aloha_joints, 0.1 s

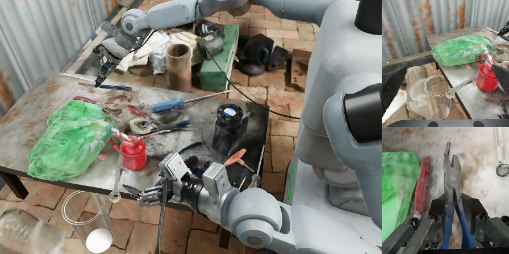R joints -158 -80 82 22 141 -39 -6, 825 -124 46, 49 33 -81, 9 -94 -32, 22. L joints 98 -62 -73 -135 -37 35 27, 421 331 246, 93 -26 -26, -27 -96 -4, 101. Camera 169 717 859, 21 -66 -72, -95 -31 0
[1.714, -1.086, -1.273, -2.352, -0.654, 0.606, 0.466, 1.00, -2.757, -1.398, 1.423, 0.379, 2.463, -0.680, -0.105, 0.21]

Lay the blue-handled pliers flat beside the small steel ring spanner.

[1.714, -1.086, -1.273, -2.352, -0.654, 0.606, 0.466, 1.00, -2.725, -1.418, 1.379, 0.421, 2.410, -0.656, -0.038, 0.00]
